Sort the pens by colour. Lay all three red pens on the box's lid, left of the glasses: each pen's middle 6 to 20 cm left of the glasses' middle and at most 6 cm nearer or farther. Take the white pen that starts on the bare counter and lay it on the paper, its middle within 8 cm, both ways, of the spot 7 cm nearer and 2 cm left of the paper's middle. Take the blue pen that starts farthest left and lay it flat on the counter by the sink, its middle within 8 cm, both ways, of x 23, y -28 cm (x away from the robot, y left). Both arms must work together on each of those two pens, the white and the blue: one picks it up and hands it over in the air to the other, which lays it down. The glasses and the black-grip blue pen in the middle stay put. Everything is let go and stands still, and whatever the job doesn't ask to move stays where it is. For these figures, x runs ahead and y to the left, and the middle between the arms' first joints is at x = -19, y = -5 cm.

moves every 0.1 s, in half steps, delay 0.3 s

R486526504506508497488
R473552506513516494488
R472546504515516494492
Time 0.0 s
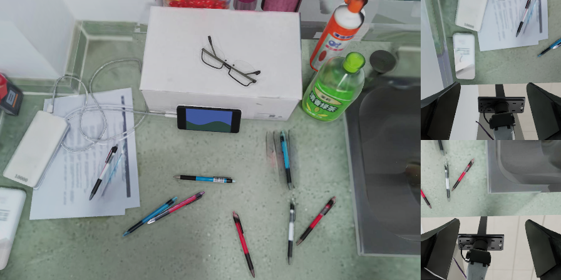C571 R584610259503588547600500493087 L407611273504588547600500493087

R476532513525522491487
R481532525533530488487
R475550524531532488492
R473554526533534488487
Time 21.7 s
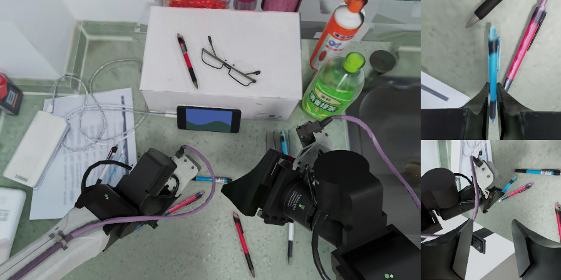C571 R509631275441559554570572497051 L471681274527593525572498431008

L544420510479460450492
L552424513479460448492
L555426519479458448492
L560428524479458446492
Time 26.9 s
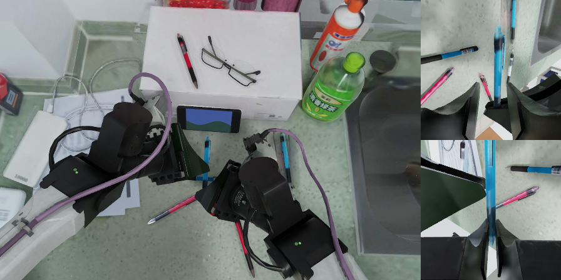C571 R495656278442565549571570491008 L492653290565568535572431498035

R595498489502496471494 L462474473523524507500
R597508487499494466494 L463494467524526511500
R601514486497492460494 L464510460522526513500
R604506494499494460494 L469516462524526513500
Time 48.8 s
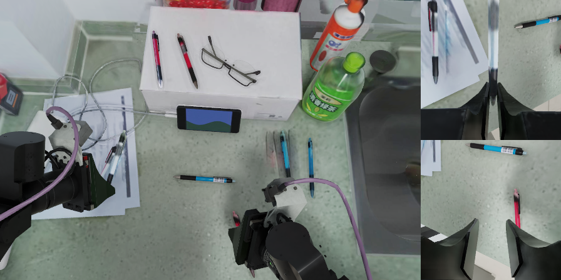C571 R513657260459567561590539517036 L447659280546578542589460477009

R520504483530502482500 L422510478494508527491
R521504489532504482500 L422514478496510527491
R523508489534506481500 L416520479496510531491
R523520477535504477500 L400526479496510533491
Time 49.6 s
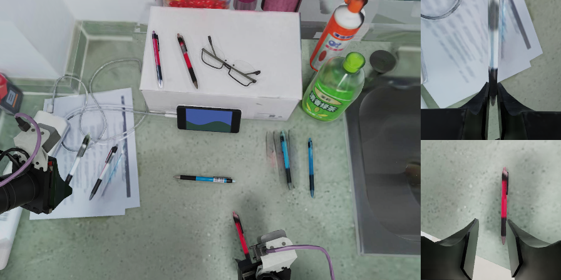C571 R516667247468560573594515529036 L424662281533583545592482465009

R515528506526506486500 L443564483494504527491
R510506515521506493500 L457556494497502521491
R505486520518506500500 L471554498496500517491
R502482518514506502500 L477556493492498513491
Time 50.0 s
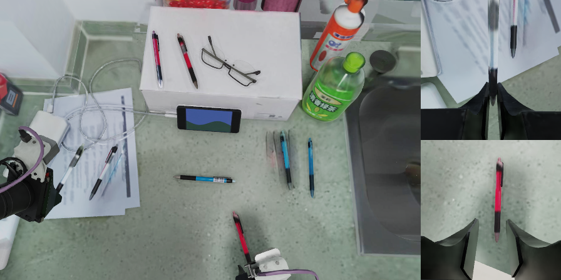C571 R518673244472555579595503531036 L417669277527586542591491460009

R506488511510504499500 L479550493491496511491
R509494507508504497500 L481542494491496509491
R509498507505504495500 L483538492491496509492
R509498505505502495500 L485538490489494508491
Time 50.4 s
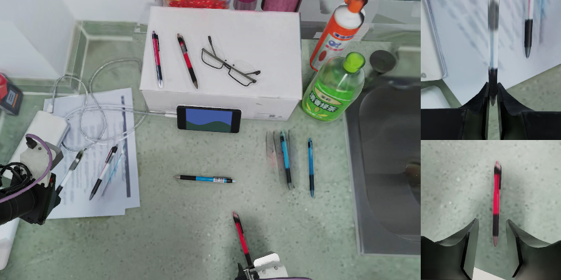C571 R517673246473551582595502530036 L415675278524587544590497457009

R506500503 L484540486489494508491
R504500501 L484540486489494508491
L486536484489494508491
L486530486489494508491
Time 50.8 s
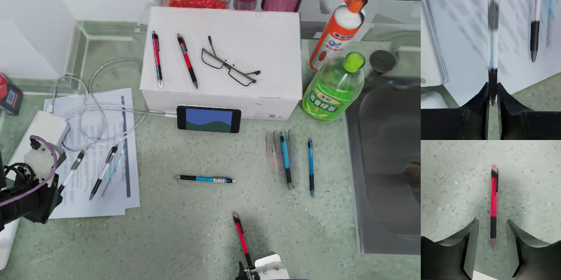C571 R518673246475549583596500529036 L414678279523586545590499457009

L486524486489494508491
L486524486487494506491
L488524483487494506491
L487524482485494506491
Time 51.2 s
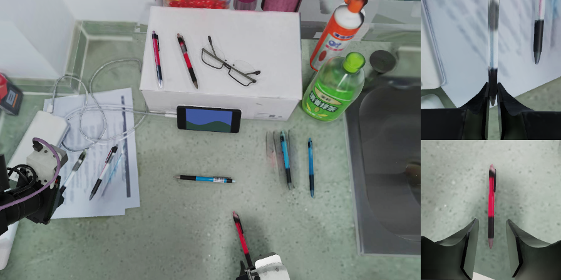C571 R519673246476549584596499529036 L414680279522586546590500457009

L490518483489496506491
L492510487490496503491
L496506488492498501491
L498504488494498501491
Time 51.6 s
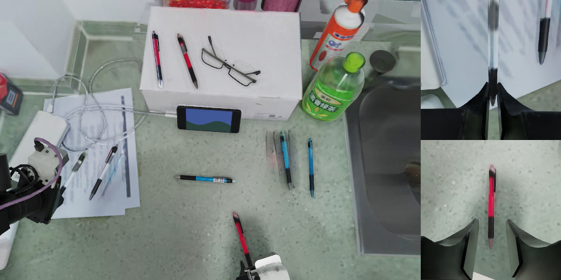C571 R519673246476549584596498529036 L413682278520588544591500458009

L501502490
L501500494
L501498496
hold
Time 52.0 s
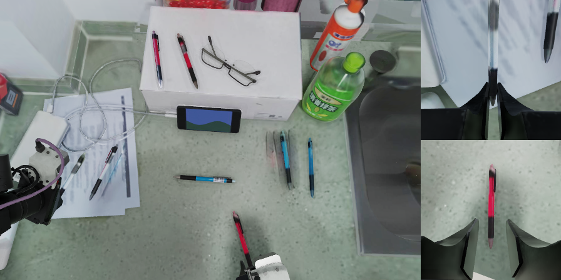C571 R519673246476549584596498529036 L412683277518589542591501458009

hold
hold
hold
hold
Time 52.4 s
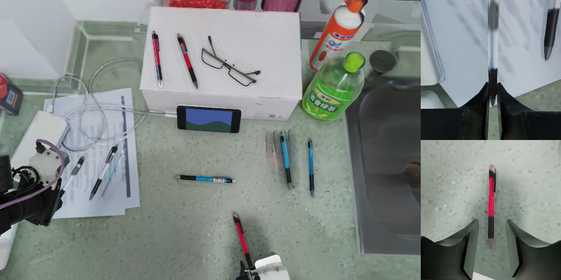C571 R519673246476549584596498529036 L412684277518589541591500459009

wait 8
R498518498498502502500 L502496502500500498519
R498536498 L502496502500500498519
R498548498 L502494502502500500516
R502550498 L501492504
R500536500 L501464504
R496524503503502508500 L501436504
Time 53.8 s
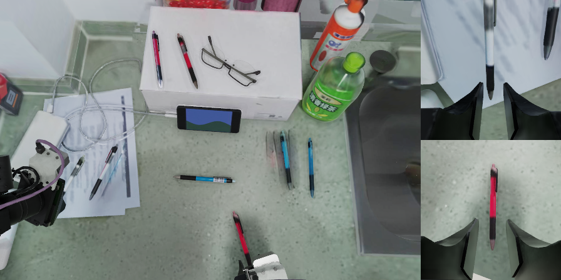C571 R518675246476549584596498529036 L412684276518590540591500459026

R498514500503502508500 L501436508
R500514500 L501428506
R502516500 L503432494
R506522497 L503422490494502499500
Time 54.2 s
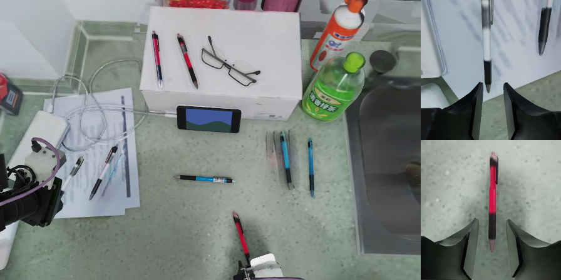C571 R519681246476550583596498529036 L412678277518589542591501459027

R508520497 L503442492
R506518497500502500464 L503470490
R508522497498502498464 L504498485492502499500
R511524494498502498482 L503504492494502499500
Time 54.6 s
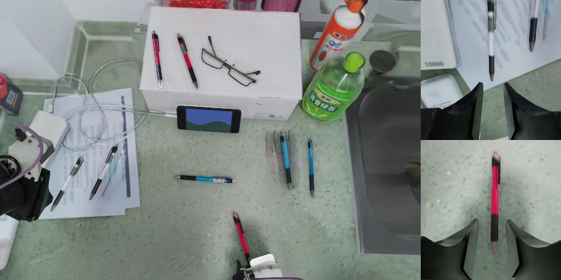C571 R518682247475548584596499529036 L412665278518588544591502459027

R515524494497502496492
R517522492497502494492 L501500504
R517518492495502495492 L501498506
R517488492495502493492 L501500506
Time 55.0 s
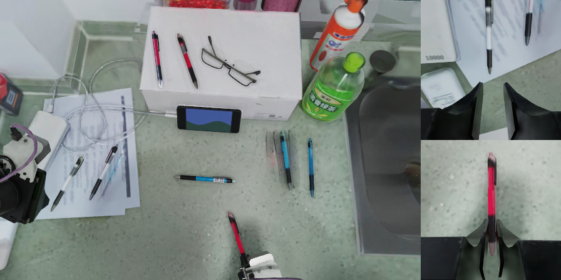C571 R516682247474547585596501529009 L412663276518589541591500459027

R517458494495502493492 L501500506
R513456494495502495492 L502502502
R503450510497502494492 L502504502
R505462520492502487492 L502504502
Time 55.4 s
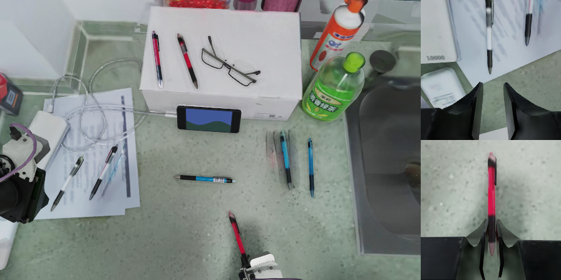C571 R517681247474547585596501529009 L412663277518589541591500459027

R500454528492502487492 L502504502
R490444544495502491492
R482450549497500490492
R481458553494498489492
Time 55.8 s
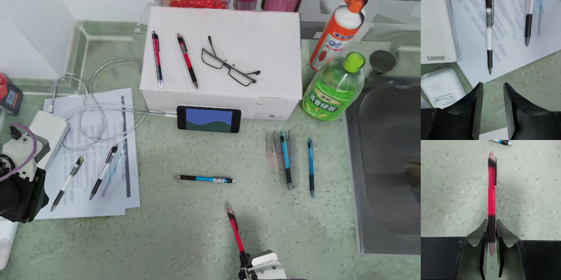C571 R515670249474545585596503528009 L412663277518589541591500459027

R489484536494496487492
R485488538494496489492
R480488547494496489492
R470476565495498491492
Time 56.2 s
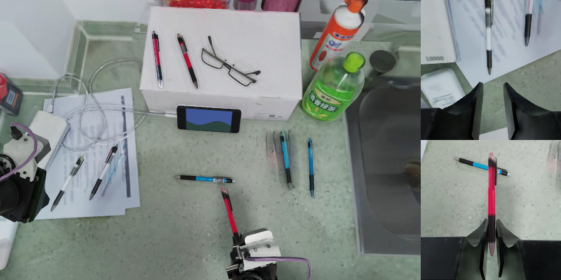C571 R511659258476544587597504525009 L412663277519589541591500459027

R478482547497498494492
R476482546497496494492
R476484550495496493492
R467474569495498493492
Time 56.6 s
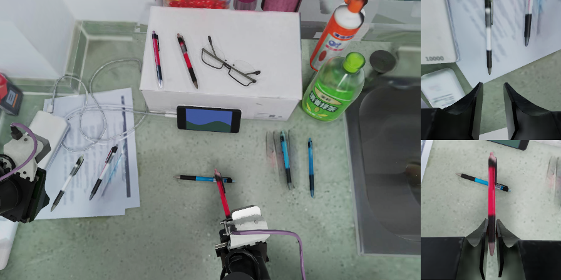C571 R508655265477545586597502525009 L412663277519589541591500459027

R476484550497498494492
R478488547497496494492
R479490551495496493492
R469478571495498495492
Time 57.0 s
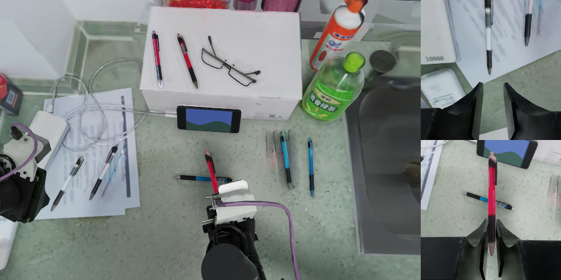C571 R502648275477544587597502524009 L412663277519589541591500459027

R479486553495498495492
R478492549495498493492
R479498555495498491492
R471492572495498493492
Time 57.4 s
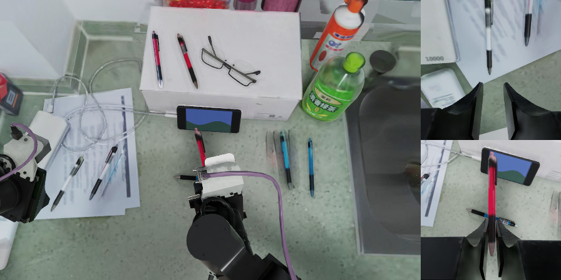C571 R498644282478543587597502524009 L412663277519589541591500459027

R483500555495498493492
R485502554495498493492
R480504561495498493492
R472502580495498495492
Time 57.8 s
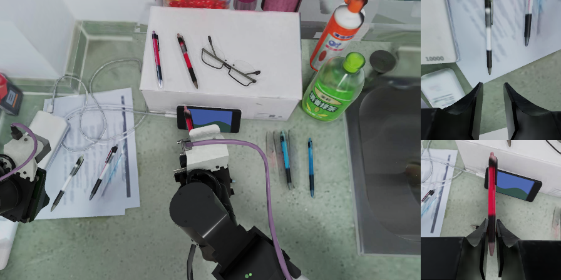C571 R492639293478542588597502523009 L412663277519589541591500459027

R484510561495498495492
R488518560493498493492
R487520566493496493492
R479516586495496495492
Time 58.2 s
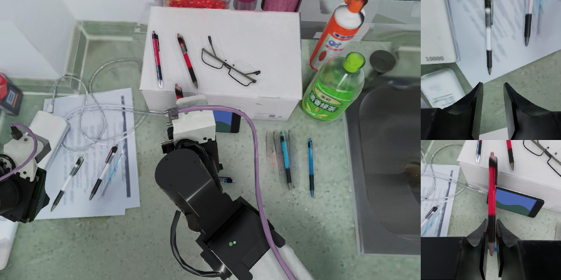C571 R488635303479541589597502522009 L412663277519589541591500459027

R490526562493498493492
R492534562493498493492
R489538566493496493492
R483536585495496495492
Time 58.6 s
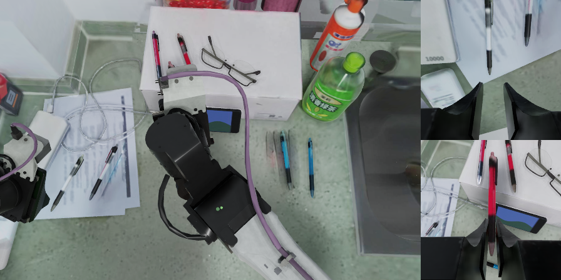C571 R484633314479540589598502522009 L412663277519589541591500459027

R495540565493498493492
R498552563493498493492
R494556561493496493492
R487556570493496495492
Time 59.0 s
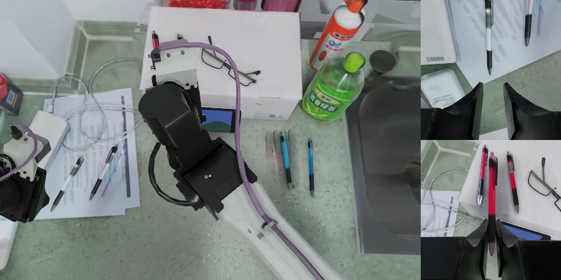C571 R481634323479540589598502522009 L412663277519589541591500459027

R494558561493496493492
R500566544491496491492
R504566532491496491492
R502560528491496493492
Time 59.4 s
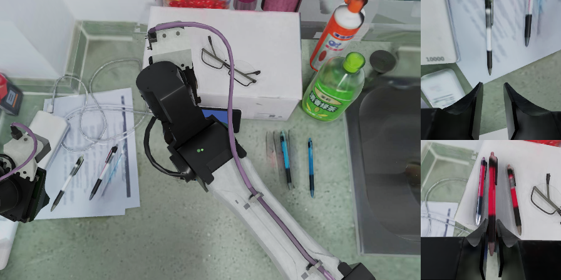C571 R479637334480539590598502521009 L412663277519589541591500459027

R501558526493496495492
R505554524493496495492
R507554519493498495492
R505548522496498497492
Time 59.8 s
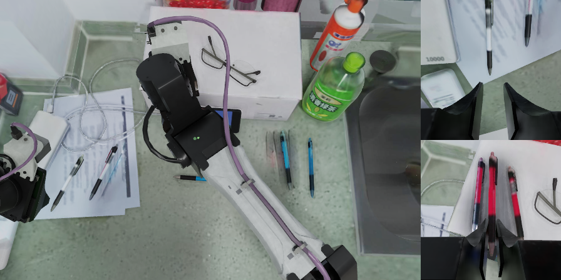C571 R478642339480540589598501521009 L412663277519589541591500459027

R505546522496498497492
R503546524496496497492
R505542522496498497492
R508540517496498497492
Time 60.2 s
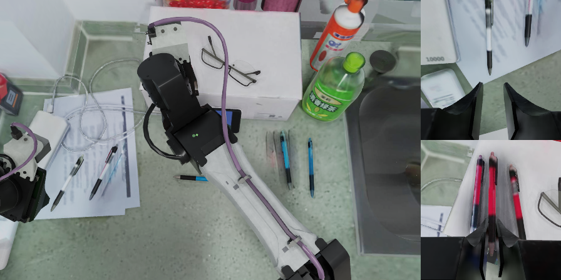C571 R478645340481541589598501521009 L412663277519589541591500459027

R508538511493498495492
R508536511493498495492
R508536511493496495492
R509540509493496495492
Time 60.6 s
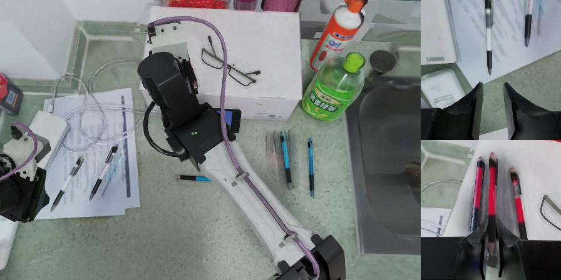C571 R477646342480541589598501521009 L412663277519589541591500459027

R509540507493498495492
R506530503
R502520500
R498510498
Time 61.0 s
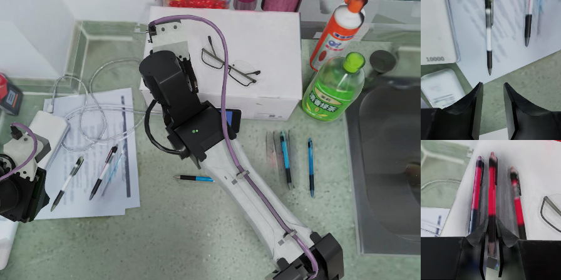C571 R478648343480542589598501522009 L412663277519589541591500459027

R497508496
R497508496
R498508498
R498508498
R498508498
R498508498
R500508498
R500508500
R500508500
R502508500
R500506500
R500506498
R500506498
R502506500
R502506500
R502506500
R500506498500500500515
R502504500500500500515
R502500498498500500512
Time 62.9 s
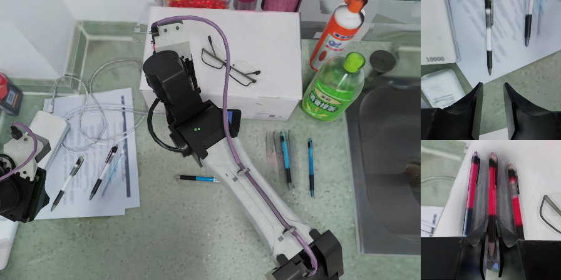C571 R479650343480543588598500522009 L412663277519589541591500459027

R505500495
R507476477
R511450460
R520440435
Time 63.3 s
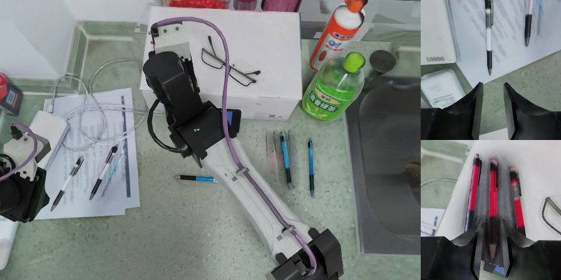C571 R478650344479541589597501522023 L412663277519589541591500459027

R525426418
R520416411
R512410412506500503500
R511404414511502507500
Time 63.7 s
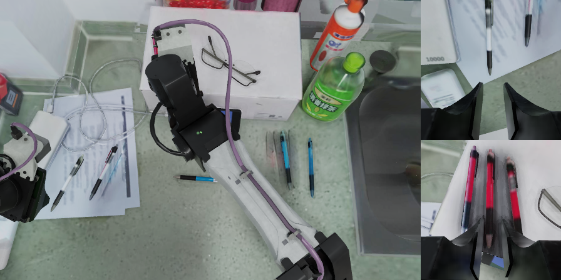C571 R481650340480545587597499522023 L412663277519589541591500459027

R512394422515504510500
R508378455524506515500
R506366469529508518500
R505366477531508520500
